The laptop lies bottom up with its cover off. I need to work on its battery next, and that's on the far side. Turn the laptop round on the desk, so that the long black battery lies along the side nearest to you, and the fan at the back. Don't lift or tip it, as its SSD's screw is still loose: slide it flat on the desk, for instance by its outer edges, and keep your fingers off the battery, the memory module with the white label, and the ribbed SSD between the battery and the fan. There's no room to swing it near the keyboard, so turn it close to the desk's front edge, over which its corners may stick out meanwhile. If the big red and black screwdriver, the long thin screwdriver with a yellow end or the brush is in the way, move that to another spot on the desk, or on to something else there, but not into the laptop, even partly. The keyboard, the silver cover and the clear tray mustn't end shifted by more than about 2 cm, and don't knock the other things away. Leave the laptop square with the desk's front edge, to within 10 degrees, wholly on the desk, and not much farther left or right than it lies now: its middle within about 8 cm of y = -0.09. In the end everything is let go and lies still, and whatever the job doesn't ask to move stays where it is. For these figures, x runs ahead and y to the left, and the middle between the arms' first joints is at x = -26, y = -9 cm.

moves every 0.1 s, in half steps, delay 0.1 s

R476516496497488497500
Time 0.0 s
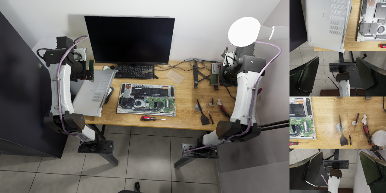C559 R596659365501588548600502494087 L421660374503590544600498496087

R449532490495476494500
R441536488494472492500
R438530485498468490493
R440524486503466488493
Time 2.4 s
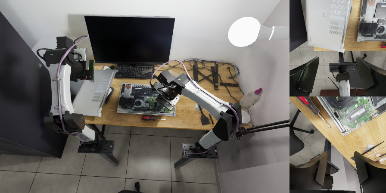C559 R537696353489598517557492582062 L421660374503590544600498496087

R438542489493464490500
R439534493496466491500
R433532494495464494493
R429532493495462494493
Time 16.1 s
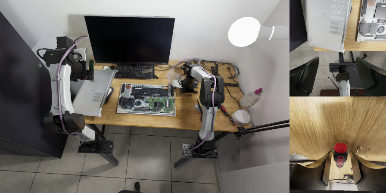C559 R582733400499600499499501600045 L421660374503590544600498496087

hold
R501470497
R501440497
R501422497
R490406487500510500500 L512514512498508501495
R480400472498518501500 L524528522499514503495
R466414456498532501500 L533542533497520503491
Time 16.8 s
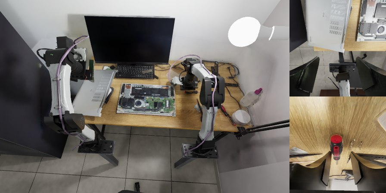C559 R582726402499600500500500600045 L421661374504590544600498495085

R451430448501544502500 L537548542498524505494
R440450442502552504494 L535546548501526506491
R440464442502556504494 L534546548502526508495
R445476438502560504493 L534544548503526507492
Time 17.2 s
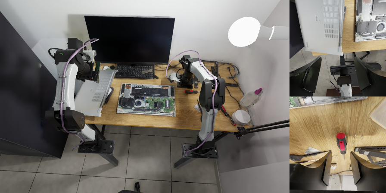C559 R575718398499600503518497598041 L427668379508591541599499484075

R446482441503562503500 L534544548503526507494
R444482447506562504495 L534546548502526508491
R440480457511562504500 L535546548501528506494
R440480462513562505495 L534548546501528506492
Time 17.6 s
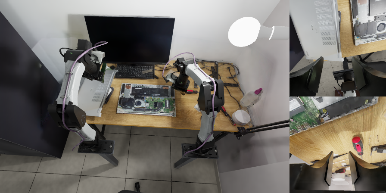C559 R567718390499600502543499590035 L433674385511591539596501471065

R443482463513562505500 L534548544501528506494
R443484463513562505495 L535548543501528506491
R444486464512564503500 L538548544501528506494
R444486464512564503495 L538550544501528506492
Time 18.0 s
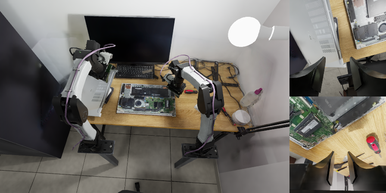C559 R558718384498600505565497576029 L438681391513592537591503459055

R444486464512564503500 L538552544501528506495
R446486464513562505495 L539552541501528506491
R446486465515562504500 L539552541499528507494
R446486465515564504500 L541552541498528505491
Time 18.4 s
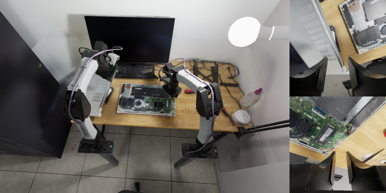C559 R549718378500600508583496555024 L444688397515593534585505448046

R445488468515564504500 L541550541498528505494
R445488468515564504495 L540544543502530504491
R445490468515564504495 L543534546503530503495
R445490468515564504494 L545530550505530502492
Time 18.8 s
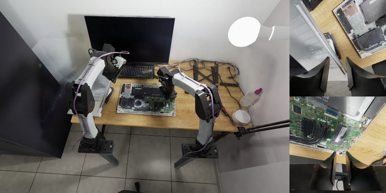C559 R540719372502599511595495531020 L449698401515595528578506438036

R447490467513564505500 L548530551505530502494
R447490467513564505495 L549536548504530500491
R449490466513564505500 L548538546503530501494
R449492466515564504495 L548538546503530501492
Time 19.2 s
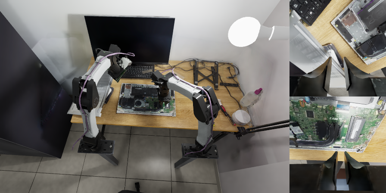C559 R531720367504599513600495504014 L454704408516595526570508429026

R449492466514564502500 L550536545502532499495
R451494465514564502500 L551536543500532500492
R452496467512564503500 L552538542500532500494
R454500466512564503500 L553540537497532499491
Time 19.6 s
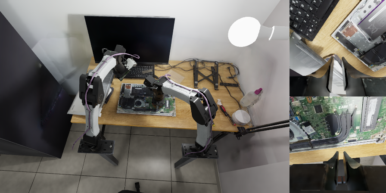C559 R521720362506598517597497477011 L460710415517595524560510420017

R455506466510564502500 L550544532496532500494
R461510468509562500495 L546542527496530500494
R469514470505556497495 L542538518494528501500
R477516475505548496500 L536532510491524500500
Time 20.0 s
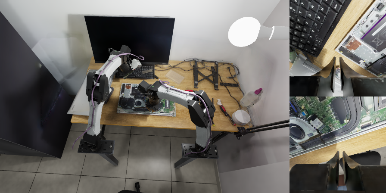C559 R512720356507598519588503452005 L466717422519595524549512414007

R491514485501536493500 L527522501491518500500
R494510487501530493496 L523520492489516501494
R495508489501526493500 L518522487489514501494
R496508486503522492500 L521522488489514501500
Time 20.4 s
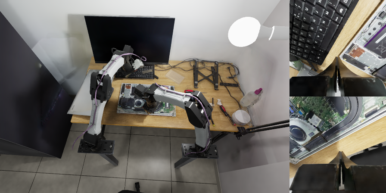C559 R508722354509598519578505438000 L469719426520595524543513411000

R495510485501520493500 L521526488487514500500
R497508484501520493500 L521524488487514500500
R498508486501520493500 L520524486487514500500
R499508487500518491500 L516524482487512501500
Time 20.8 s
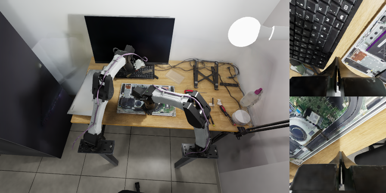C559 R505723353510598519573506432000 L471721428520595523540514409000

R502506490500512491500 L515520480487510500500
R507506492500508491500 L512516479488508499500
R512504492500506491500 L510514480488508499500
R515504493500504491500 L510512478488508499500
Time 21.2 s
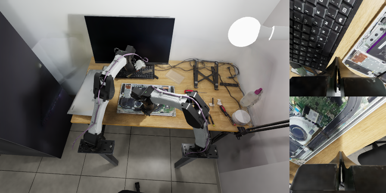C559 R504723352510598519569507428000 L472722429520596522538513408000

R515504493499502489500 L510512478488506499500
R514504491499502489500 L510512478488506499500
R512504492500500491500 L509512481491506500500
R509502496499500494500 L507510486493504499500
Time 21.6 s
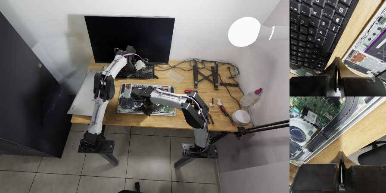C559 R504724351513597519568505427000 L472723427520596519536511407000

R506500499 L503504492
L500502496
hold
hold
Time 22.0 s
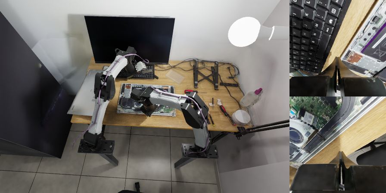C559 R505724351515597518569503427000 L473724425521596516535508407000

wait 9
R498516501 L500512509
R499530503 L498526514504498500500
R499542503 L500536515
R498546501 L501544511
R500544500 L501546511
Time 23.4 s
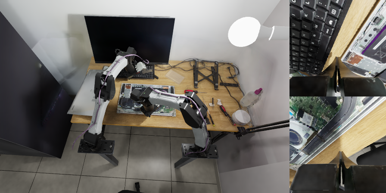C559 R505726351516597518569502427000 L473726426521596516535508407000

R498534501 L500536509
R496528502 L501532511
R498528501 L500534509
R501532497 L499536507
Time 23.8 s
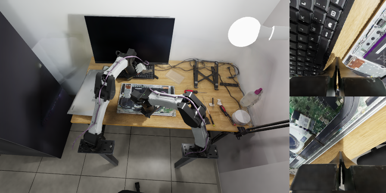C559 R505730351515597518569503427000 L474729426521596517535508407000

R503536497 L498540505
R501534497 L498542505
R500528500 L498534505
R500522500 L498528505
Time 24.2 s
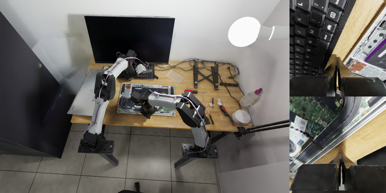C559 R505733351516597518569503427000 L474731426521596517535509407000

R502516499 L498522505
R503516497 L497522503
R505516496 L499522503
R503512497 L497522503
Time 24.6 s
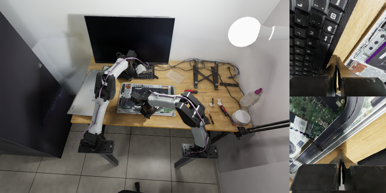C559 R505733351515597518569503427000 L474732427522596517535509407000

R504512498 L497518503
R504512498 L497512503
R503512497 L498508501
R503512497 L498508501
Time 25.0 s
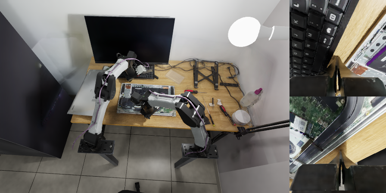C559 R505733351515597518569503427000 L474733427522596517535509407000

R504494500501502502500 L497498495498500501500
R504478505 L497488488
R504478505 L496490482495500503500
R503478503 L496490478493500503500
R503480503 L495490471493500503500
R503480503 L495490469491502504500
R507480501 L489490461489500505500
R511480499 L485492454485500507500
R515480495 L481492440482500508500
R516480488 L478492433478500510500
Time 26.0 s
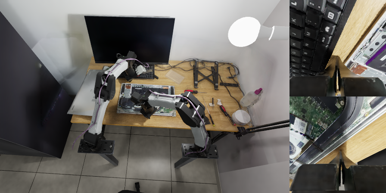C559 R505733352515597518568503427000 L473733426521596517535509407000

R522482481 L473492418477500508500
R524482480 L469492409476500509500
R525484477 L465494397479500507500
R523484478503500505500 L463494387479500507500
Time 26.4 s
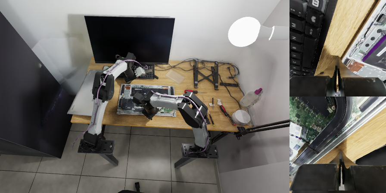C559 R509733349517597517568501427000 L471733421520597514534507406000

R520486482503500507500 L464494380481500507500
R515486484504500509500 L465494382481500507500
R513486485505500511500 L469492386485498505500
R510488484505498511500 L472492387485498505500
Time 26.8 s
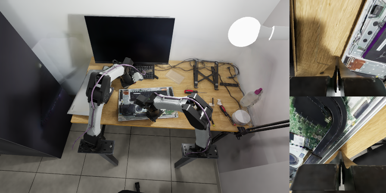C559 R515733345518597516568499427000 L467733408519597512533505406000

R512488483505498511500 L474492387485496505500
R510488484503498512500 L474492387485492505500
R510488484503498512500 L473494385484484503500
R510490484503500512500 L472494383481476502500
